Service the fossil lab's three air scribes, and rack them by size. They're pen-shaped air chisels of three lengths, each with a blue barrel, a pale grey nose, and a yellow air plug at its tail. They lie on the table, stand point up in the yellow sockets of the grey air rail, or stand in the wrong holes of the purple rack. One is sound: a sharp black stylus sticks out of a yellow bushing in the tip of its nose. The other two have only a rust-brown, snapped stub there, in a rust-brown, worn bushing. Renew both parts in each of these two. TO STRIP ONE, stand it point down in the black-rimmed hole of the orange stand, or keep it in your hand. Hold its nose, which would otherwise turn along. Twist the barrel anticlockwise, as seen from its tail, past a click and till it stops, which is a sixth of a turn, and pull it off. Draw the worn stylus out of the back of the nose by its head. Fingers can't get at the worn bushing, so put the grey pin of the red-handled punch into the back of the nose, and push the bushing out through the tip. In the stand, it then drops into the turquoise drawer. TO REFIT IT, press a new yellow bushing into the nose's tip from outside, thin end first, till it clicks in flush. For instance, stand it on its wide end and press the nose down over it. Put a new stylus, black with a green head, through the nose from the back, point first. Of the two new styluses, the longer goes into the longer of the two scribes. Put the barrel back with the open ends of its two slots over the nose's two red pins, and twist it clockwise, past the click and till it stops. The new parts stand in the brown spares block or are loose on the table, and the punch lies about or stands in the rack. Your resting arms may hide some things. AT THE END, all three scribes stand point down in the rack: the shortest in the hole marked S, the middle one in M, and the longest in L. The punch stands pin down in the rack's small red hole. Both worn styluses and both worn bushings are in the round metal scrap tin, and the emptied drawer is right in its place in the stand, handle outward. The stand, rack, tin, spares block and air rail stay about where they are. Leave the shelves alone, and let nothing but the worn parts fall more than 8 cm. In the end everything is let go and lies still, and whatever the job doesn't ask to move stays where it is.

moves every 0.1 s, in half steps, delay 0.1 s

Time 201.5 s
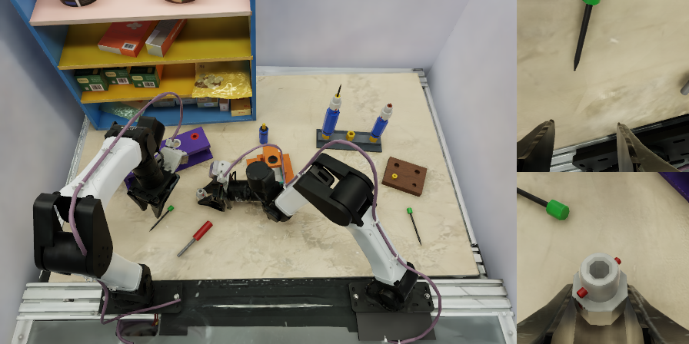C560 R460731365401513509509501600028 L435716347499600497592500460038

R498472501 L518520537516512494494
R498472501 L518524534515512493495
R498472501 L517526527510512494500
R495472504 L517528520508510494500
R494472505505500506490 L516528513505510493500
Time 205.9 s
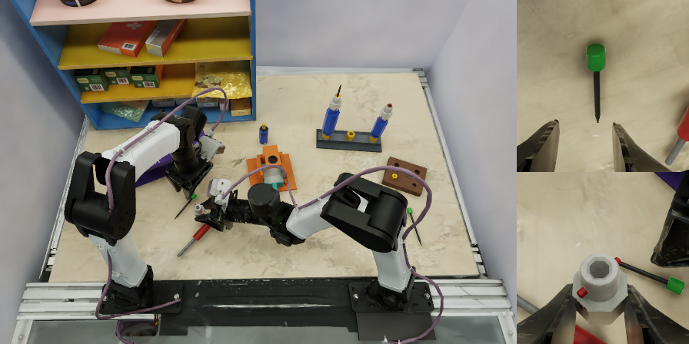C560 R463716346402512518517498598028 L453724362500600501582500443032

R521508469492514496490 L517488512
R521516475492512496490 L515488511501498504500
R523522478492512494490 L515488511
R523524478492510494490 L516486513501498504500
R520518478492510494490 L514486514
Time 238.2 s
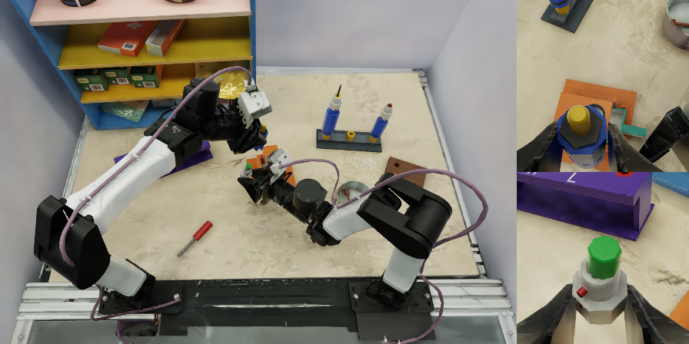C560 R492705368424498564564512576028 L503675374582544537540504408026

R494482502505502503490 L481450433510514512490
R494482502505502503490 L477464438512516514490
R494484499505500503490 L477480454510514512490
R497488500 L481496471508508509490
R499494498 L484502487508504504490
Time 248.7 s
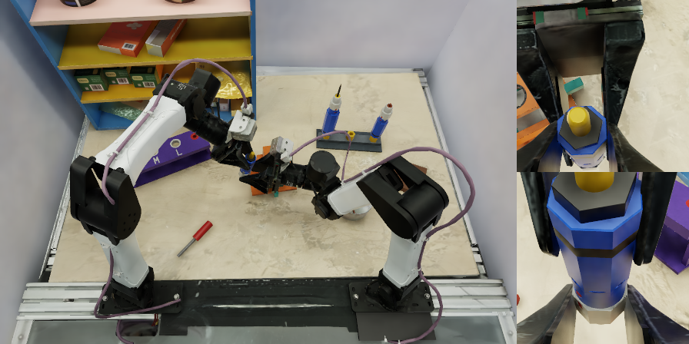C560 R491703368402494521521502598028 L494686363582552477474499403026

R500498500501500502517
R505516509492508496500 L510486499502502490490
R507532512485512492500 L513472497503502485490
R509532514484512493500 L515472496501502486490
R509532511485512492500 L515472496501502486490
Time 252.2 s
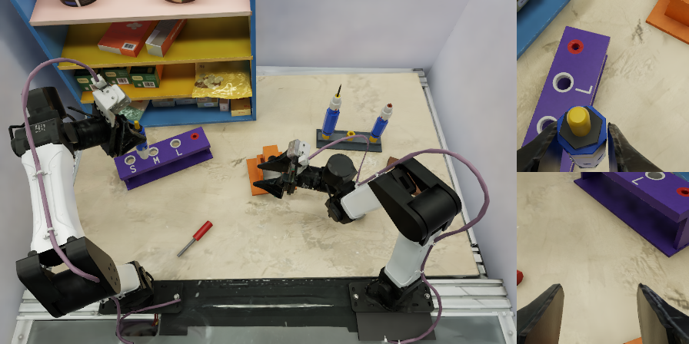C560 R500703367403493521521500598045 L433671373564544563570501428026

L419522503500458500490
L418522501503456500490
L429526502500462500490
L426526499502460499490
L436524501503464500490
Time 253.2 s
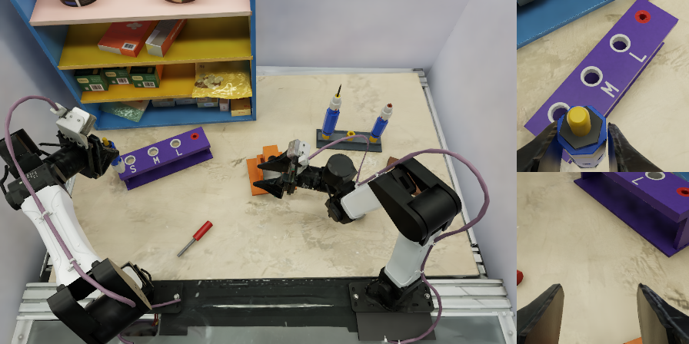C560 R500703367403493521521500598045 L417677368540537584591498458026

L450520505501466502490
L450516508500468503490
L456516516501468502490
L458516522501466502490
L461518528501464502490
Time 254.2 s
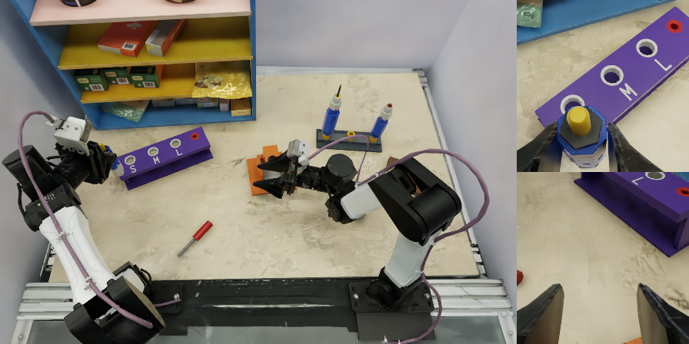C560 R500703367403493521521500598045 L414681368524533591597495476026

L470506514498486504490
L475508513498488504490
L479508512498490504490
L485508507497492503490
L493506504
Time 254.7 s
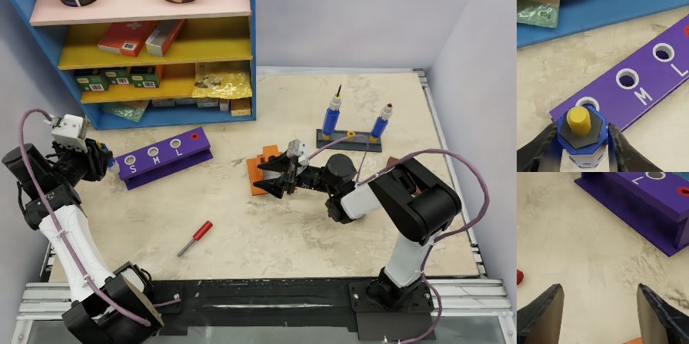C560 R500703367403493521521500598045 L411681370519533592598497481026

L497502500
hold
hold
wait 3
L508502516502502499490
L513502534504502499490
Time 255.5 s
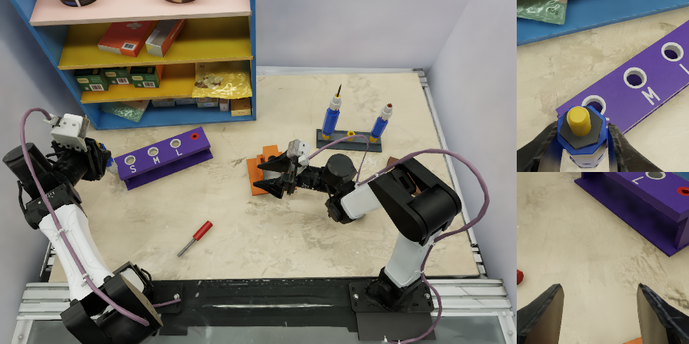C560 R500703367403493521521500598045 L410682370516534593599498483026

L514504551
L507502559507498502490
L500496560510494502490
L498492557511492504490
L494488549511492504490
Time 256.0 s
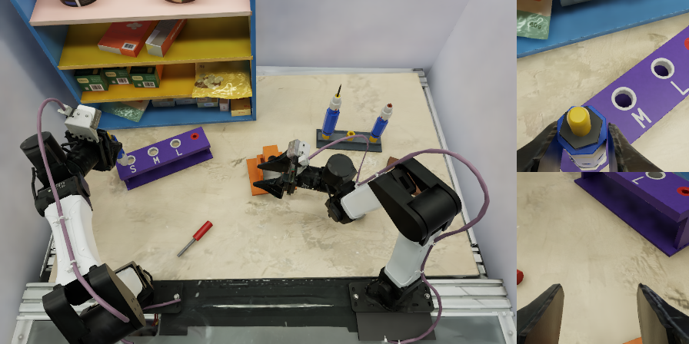C560 R500703367403493521521500598045 L415684378521533592598497479026

L493488542511492504490
L490486529510494502490
L490486519508494504490
L488498510505496503490
L491510508504496502490
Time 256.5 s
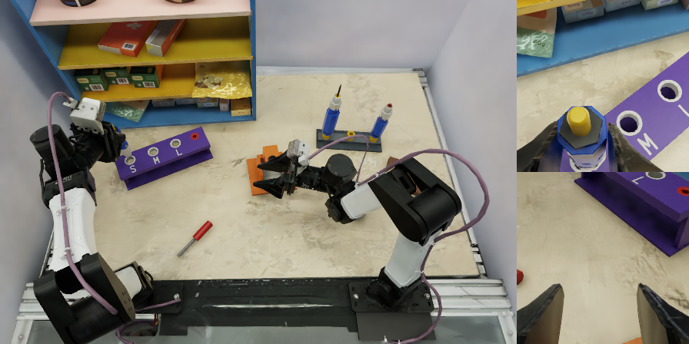C560 R500703367403493521521500598045 L415684384519531593598498481026

L492522506
L493528504
L492524506
L492516506505496503490
L491510508507496505490
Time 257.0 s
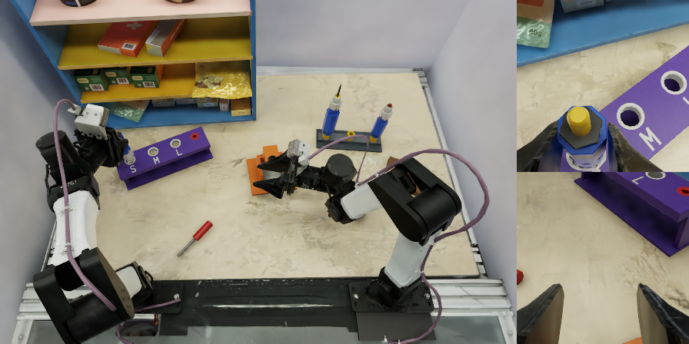C560 R500703367403493521521500598045 L415690384519532593598497481026

L491506508507498505490
L491506508505498503490
L492508509505498503490
L492506506505498503490
L494502505505498503490
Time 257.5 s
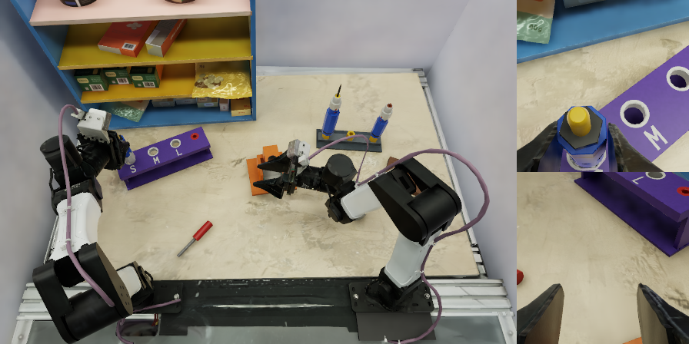C560 R500703367403493521521500598045 L415693384518531593598498482026

L494500505
L494500502
L494500502
L494500502
L494500502
L496500501
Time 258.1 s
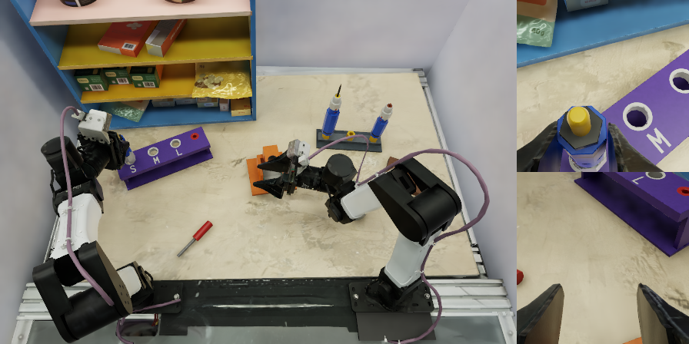C560 R500703367403493521521500598045 L415693385518529594598499482026

L496500501
L496500501
hold
hold
hold
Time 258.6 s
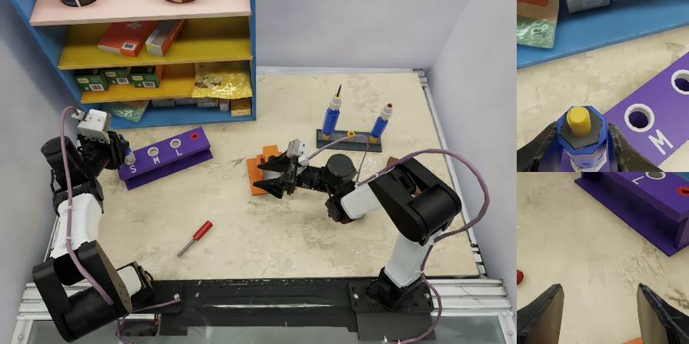C560 R500703367403493521521500598045 L415693385517529594598499482026

hold
L496500501
L493498501500496500490
L493498501
L497498500
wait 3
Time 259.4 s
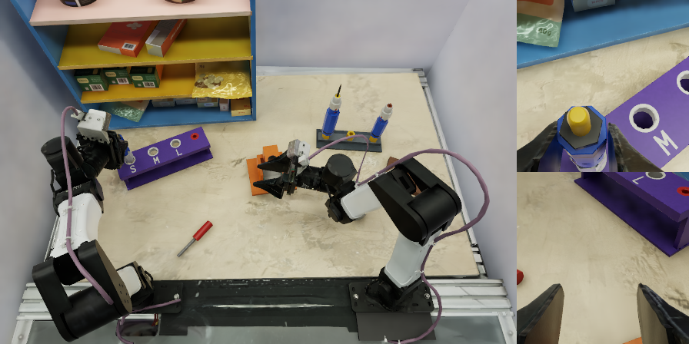C560 R500703367403493521521500598045 L414694385516529594599500484026

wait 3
L501502502
L501506502499500498490
L501510502496500498490
L498514501
L498516501495500497490
L497518503495500497490
L498514501
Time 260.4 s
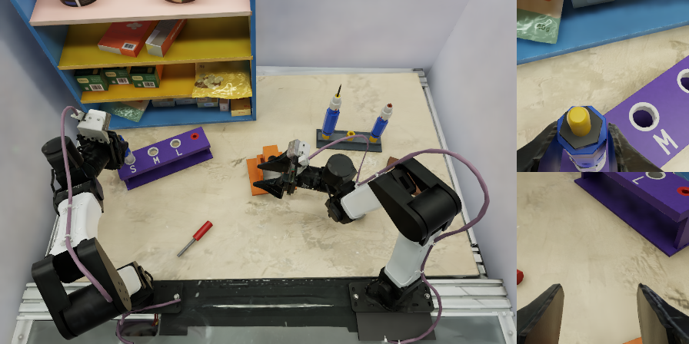C560 R500703367403493521521500598045 L414695385516531594599498484026

L501508502
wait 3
L500508500
L503514500
L504518502
L504522502501502502490
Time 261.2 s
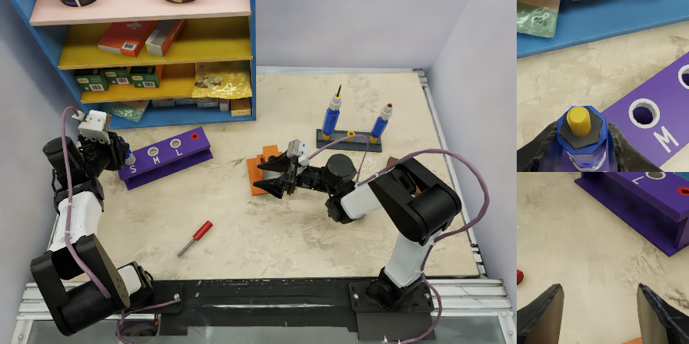C560 R500703367403493521521500598045 L414697385516532593599497484026

L503514503
L503508503
L503506500498502501518
L504506499498502501518
L504506499498502501517
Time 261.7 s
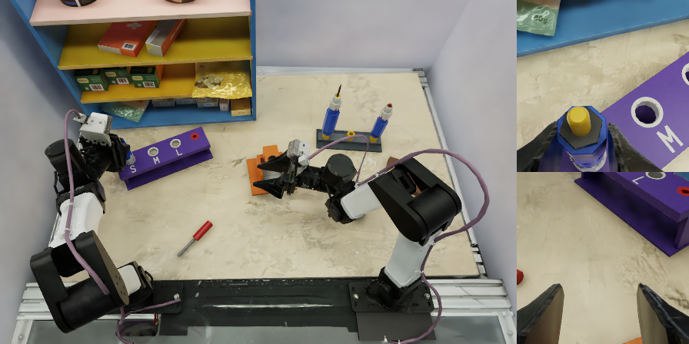C560 R500703367403493521521500598045 L414698385516531594599497484034

L504506499
L504508499
L504508499
L503508497
R527494511499510498500 L497502484
R555488522499518498500 L492494468
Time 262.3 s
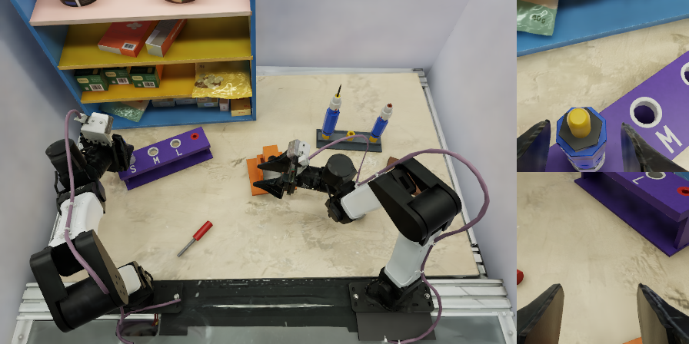C560 R500703367402493521521501598045 L414699386516532593599497484043

R563486526499520498500 L490490466
R576478535500526500500 L492484460
R580480537500526500500 L495486460
R590488537497528497500 L500494456
R571490529497522497500 L500498463495502497500
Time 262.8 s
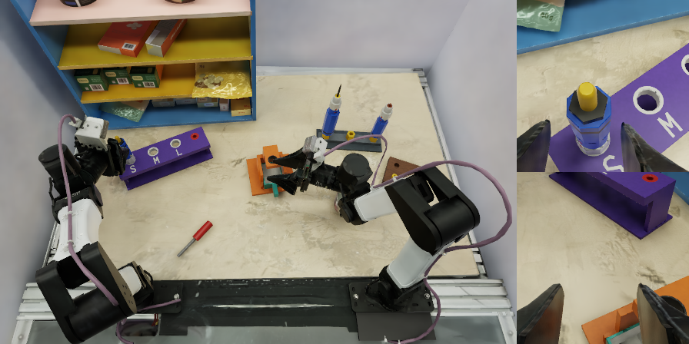C560 R511701371406494532532501595045 L412696381515530594599499485043

R570492528497522497500 L505502472495502497500
R571496526497520497500 L507506484495504497500
R588502531496524495500 L505506488496502495500
R573500525497520497500 L504506489
R570500522500518497500 L502504490
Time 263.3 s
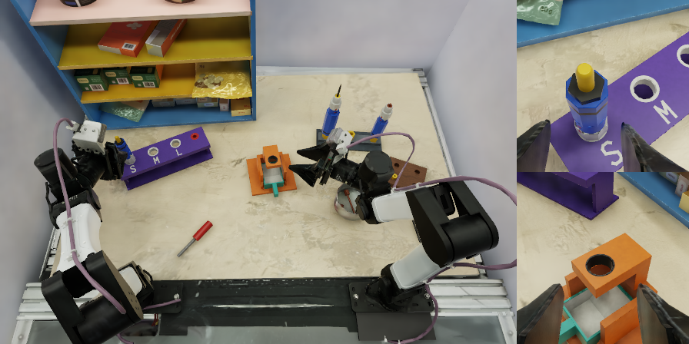C560 R526699377412496548548503588045 L412696378516531594599499484043

R571502519499518496500 L502502490
R584504526497520497500 L502498493
R570500522500518497500 L502498496
R568502519500516497500
R569506518499516496500
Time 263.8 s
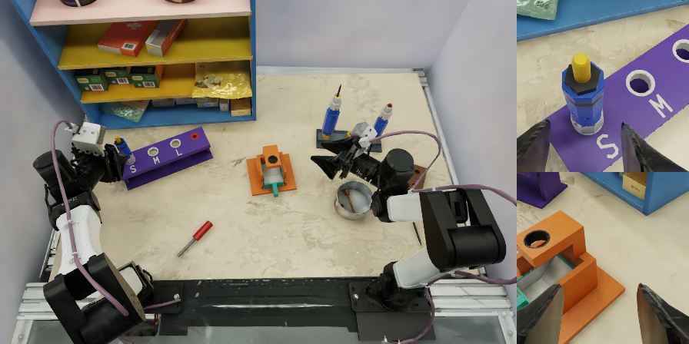C560 R540699383420497560559504580045 L413696377516532593599497484043

R585508523499520496500
R571504519500518497500
R566506520500516497500
R566508520500516497500
R583512527499522496500
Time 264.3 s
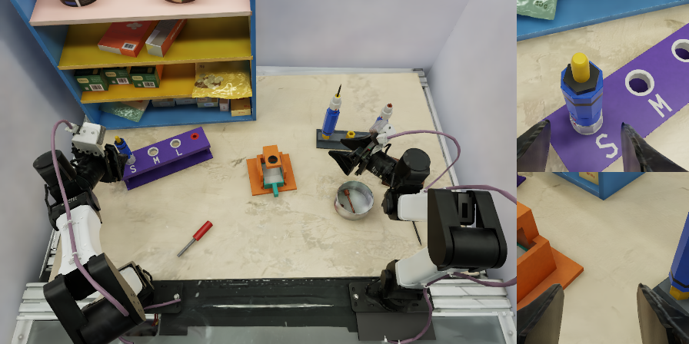C560 R553700387427498569568505573045 L413696377517532593599497483043

R570512525499518496500
R567514527499518496505
R570516530499520496505
R585516539499524496500
R574506535502522496500
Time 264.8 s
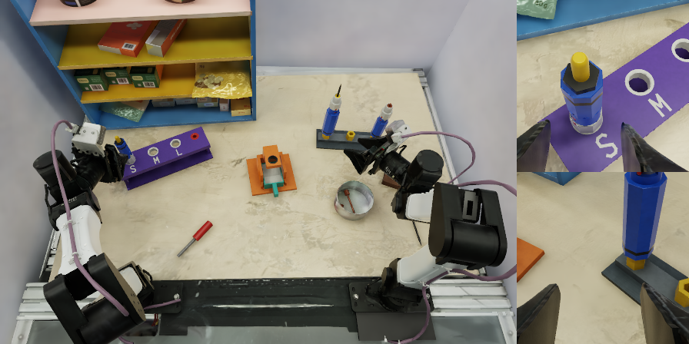C560 R565704390437501577577506563049 L413696377517532593599497483043

R574504542505524493500
R576506544505526493500
R588512549504532492500
R576504544506528492500
R569504542508528491500
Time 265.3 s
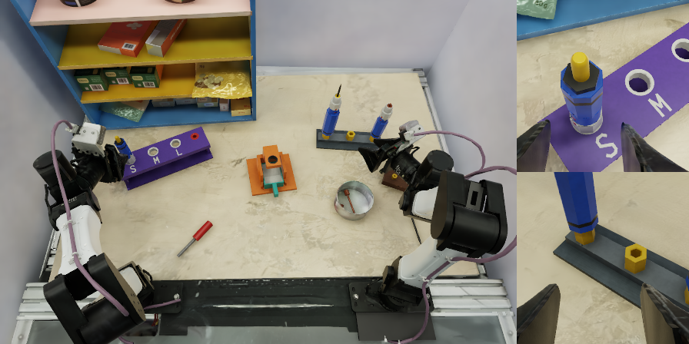C560 R577709394448506585585509551049 L413696377517532593599497483043

R558504538508526491500
R558506538508526491500
R554502536509526489500
R551496536511524491500
R544488531512518490500
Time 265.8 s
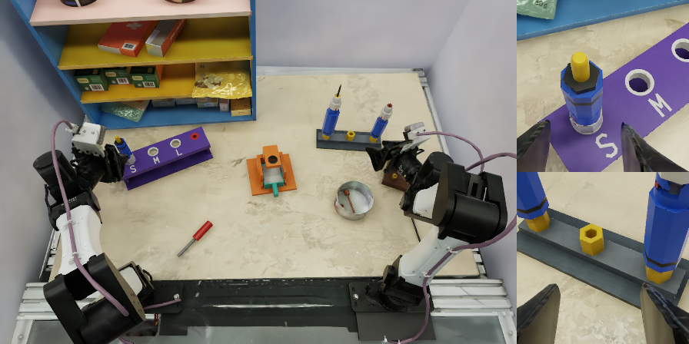C560 R584715397460509591591509540049 L413696377517532593599497483043

R538486530512520490500
R534484531511520491500
R534486531511524491500
R533492530509524492500
R527494529509524492500
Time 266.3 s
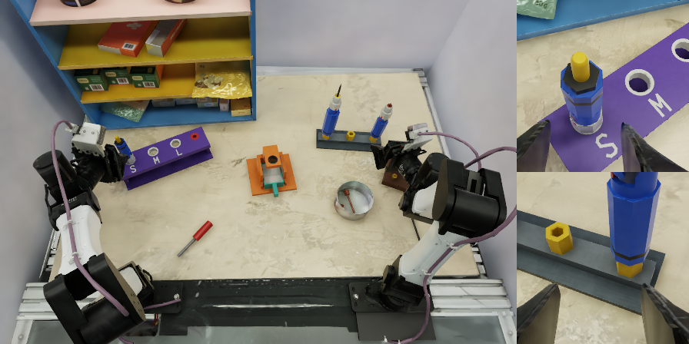C560 R588717399470510595595508530049 L413696377517532593599497483043

R522492526509520492500
R519486523509514492500
R517482517509510495500
R516480516509506495500
R512480514509504495500
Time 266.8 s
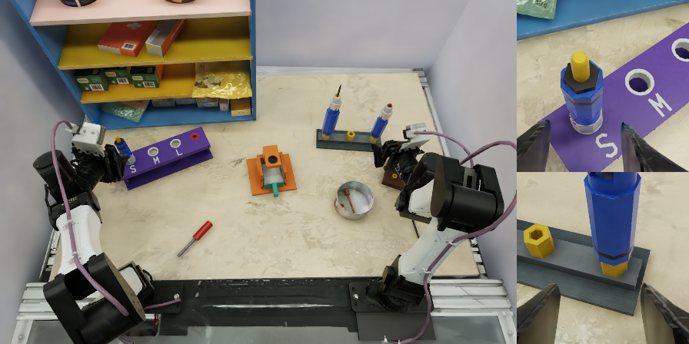C560 R590718400477511597597506522049 L413696377517532593599497483043

R512480514509504495500
R509480514509504495500
R507482512507502496500
R505488509506500498500
R501496504
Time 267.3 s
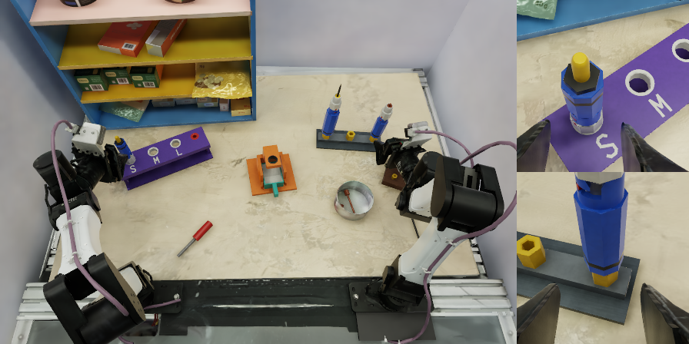C560 R591716402480508598598504520049 L413696377517532593599497483043

hold
R499504498
hold
hold
R497502505499514498500
R493504514500528500500
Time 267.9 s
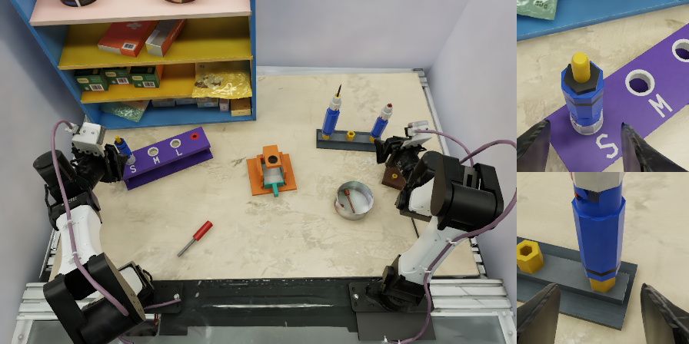C560 R591716403480507598598503520049 L413696377517532593599497483043

R488504517498540501500
R491506518498546501500
R507508518497550503500
R517510520498552504500
R526506525499542506500
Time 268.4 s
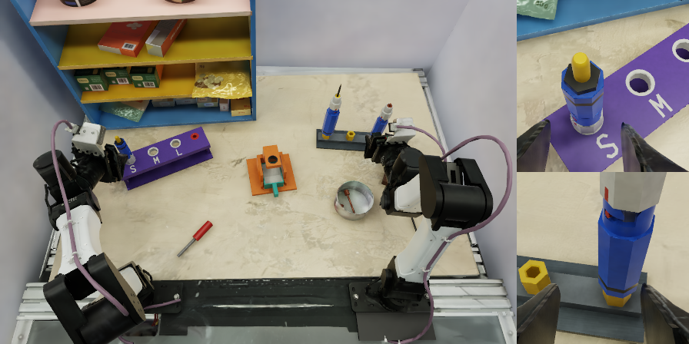C560 R585716406496508600600500504049 L412696377517532593599497484043

R529504528499530506500
R530502524499520506500
R521502516499512506500
R515510511497508505500
R509514511495506507500
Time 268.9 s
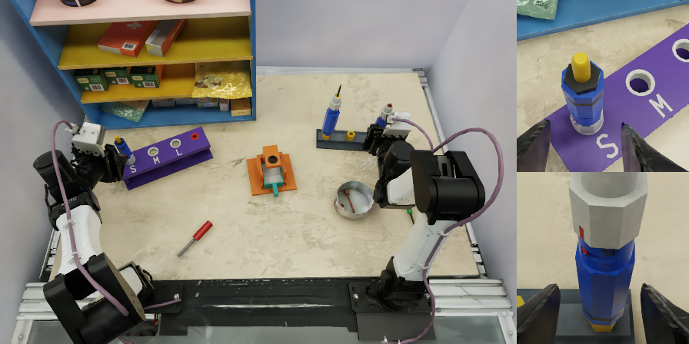C560 R588716411509506599600500491049 L412696377516532593599497484043

R509514514495504507500
R508512516495504507500
R507514512495504507500
R505514506495504507500
R506516501494504505500
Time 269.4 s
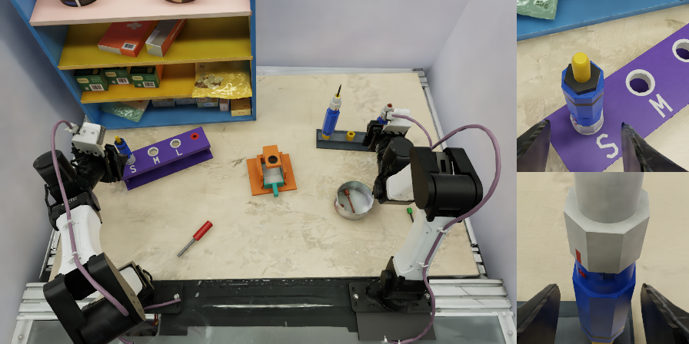C560 R588716414510506599600500490049 L412696377516532593599497484043

R506514498494504505500
R506512498495504507500
R506510498497504505500
R504510499497502505500
R503506500
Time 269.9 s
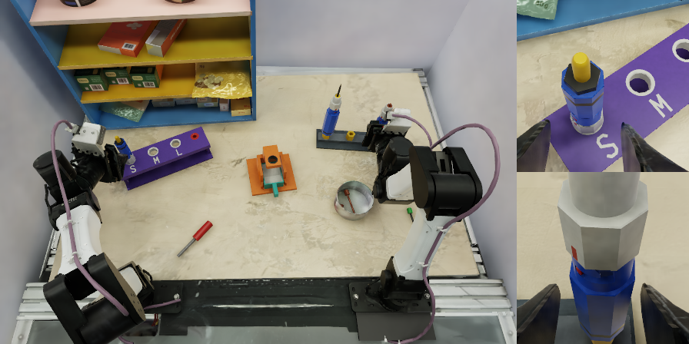C560 R588717414511507599599501489049 L412696377516532593599497484043

R503506500
hold
hold
hold
hold
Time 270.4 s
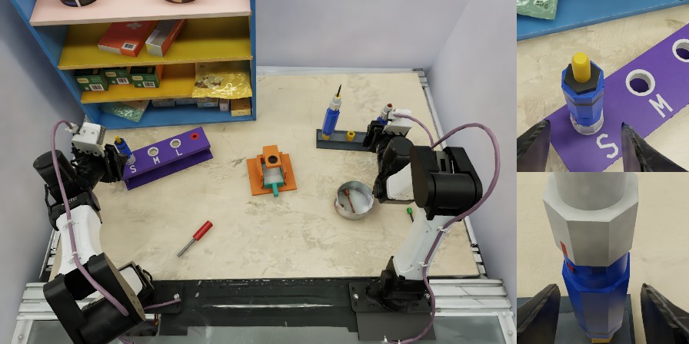C560 R589718414511509599599503488049 L412696377516532593599497484043

hold
R497498500502500499460
R500498500502500499460
R498498501502500499461
R500498500502500499471
R500498500502500499471
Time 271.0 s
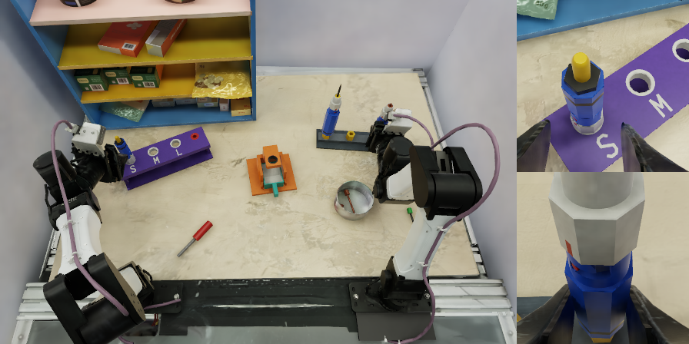C560 R589718414511509599599503489030 L412696377516532593599497484043

R500498500502500499471
hold
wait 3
R500484500 L518490487502510509500
R500470500 L538482474506518516500
R502452499 L562470459511528525500
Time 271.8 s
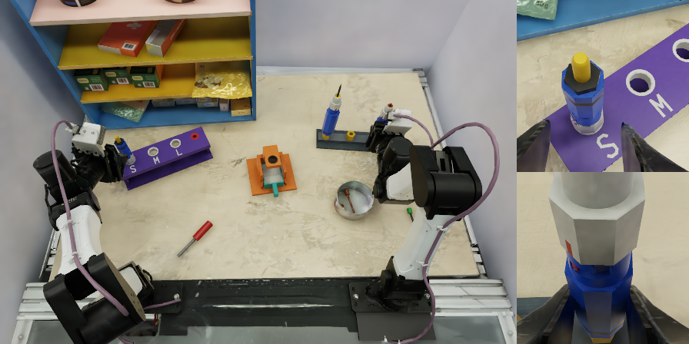C560 R589718414511508599599503489030 L413696377516531593599498483043

R502436499 L579464445514536530500
R501434502 L574478454509534524500
R501424504 L578490453507534520500
R501422504 L582498452504534520500
R501428504 L578502453501532517500
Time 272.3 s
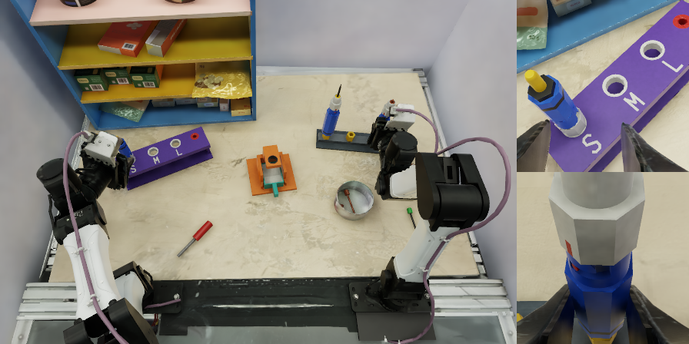C560 R588714413511512599599503488030 L421688370524525594594517471043

R497430503497496503490 L583492449507532520500
R496438501488492507490 L583492449508532522500
R495448497484490508490 L577500454505530519500
R490454488481488511490 L577500452508528519500
R479468478473484515490 L572502453508526519500
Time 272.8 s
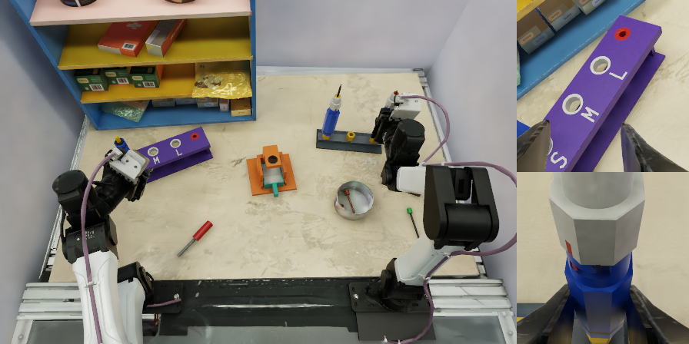C560 R589707413510519598599503489030 L436683361539520590583534457043

R474474475474484516490 L566508458504522517500
R468468464471482519490 L569502458508522519500
R463464455471482519490 L568502459509520521500
R464464457474484519490 L556502464508516519500
R454458445471482519490 L554502465511514519500
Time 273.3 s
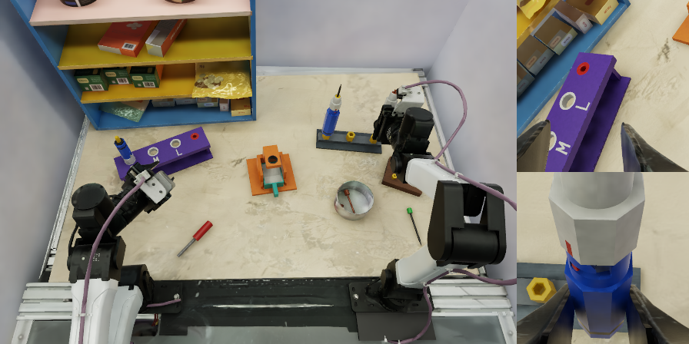C560 R586706408501538593600508496030 L451681353554515583569548446043

R445460431465482521490 L550504469512510521500
R453464440473484517490 L535506479510504515500
R450462430473484520490 L536502481513504515500
R443466422470484520490 L528500487514498517500
R445468428471484519490 L528496487516500516500
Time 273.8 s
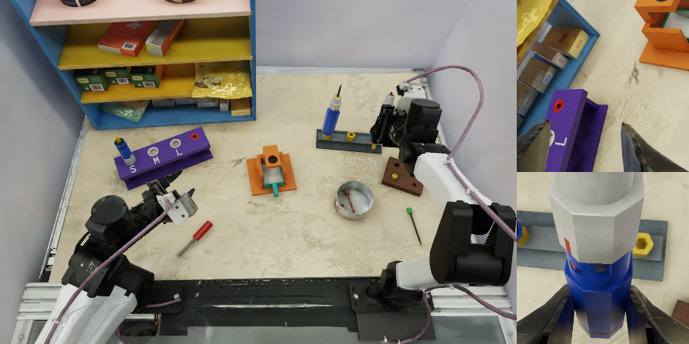C560 R581702399492554584599516500030 L463680346564514576557557441043

R439460423473484520490 L543488483520506515500
R435458416473484520490 L540484492524504514500
R437460415473484520490 L543482493526504512500
R433458407473484520490 L557480487527510511500
R433458405471484522490 L556476489530508508500
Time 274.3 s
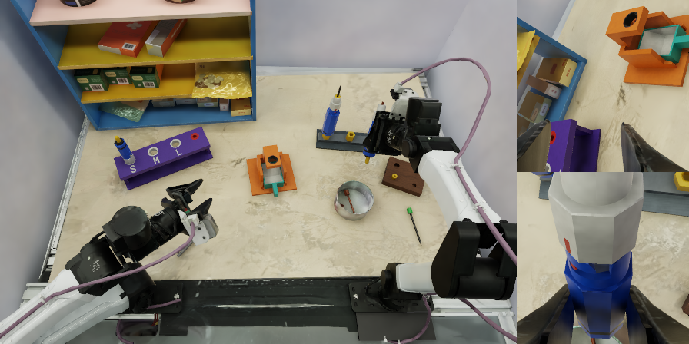C560 R574699387481568571597524503030 L474681340572514568543568440043

R434460402470484520490 L559472490532508507500
R431460399468484521490 L562472490534510506500
R431462396468484521490 L562470490534512503500
R430462391467484523490 L564466489536514499500
R431462389467486523490 L565466487536516499500
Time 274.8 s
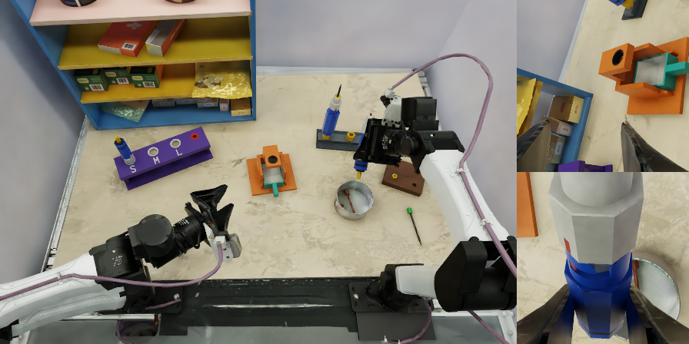C560 R564695374471577557595532505030 L486682337578511562530579447043

R432460387465486521490 L568464485536520496500
R432460385465486521490 L567464483536520496500
R448466410474490519490 L548464486528516493500
R450468409473492517490 L550466485529518491500
R450466406471492519490 L554468486529520491500
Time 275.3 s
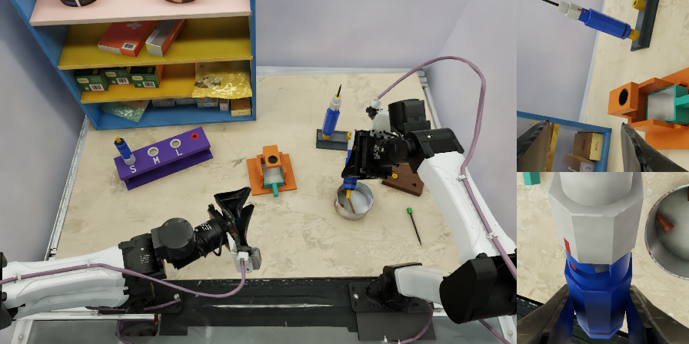C560 R555691360462583540592539506030 L497682336583507555521588458043

R440462394467488520490 L562472487532524492500
R451462413474490519490 L549474487525522492500
R453462409473492520490 L548476489528522493500
R452462405470492520490 L548472489531524487500
R444460393465490521490 L557474494534526487500
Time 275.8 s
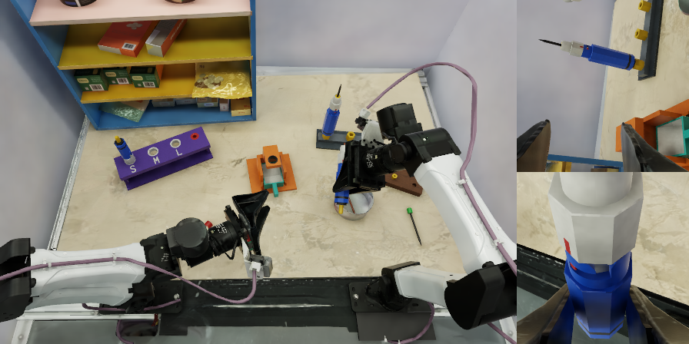C560 R548688349455585526589545505030 L506684336589502546515593467043

R438456385462486524490 L557484494536528491500
R443456388461488522490 L550476492538528486500
R451458395463490521490 L544460490537528482500
R464462413469494518490 L533458486531524482500
R470464423472496516490 L523458486527522483500
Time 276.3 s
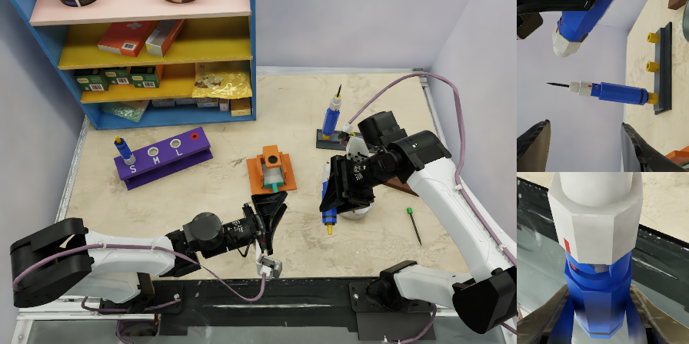C560 R539685335448585508585552504030 L516688338594498534510597479043

R474466431473496515490 L517458486526520484500
R475466432475494513490 L514466488523518486500
R477468435476494515490 L512474490519514489500
R483468442477496514490 L511476488518514490500
R484470446479496512490 L509478489516512492500
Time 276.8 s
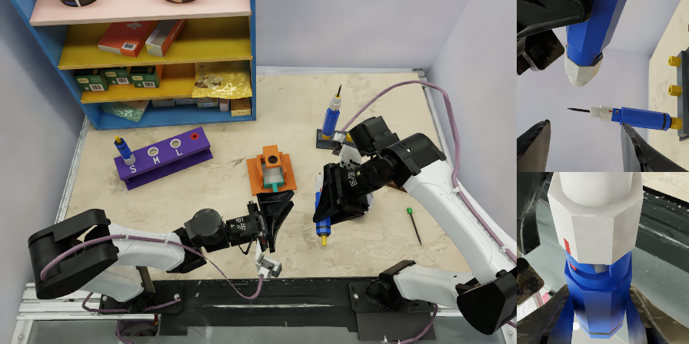C560 R534683329444583499583556501030 L519686338596490525513598488043

R486472446481496511490 L506480492516510492500
R486472446481494511490 L508480494514510491500
R488472448481494511490 L508482494512510493500
R492474452482496510490 L505482493510508494500
R495476457484496508490 L505480493509506492500
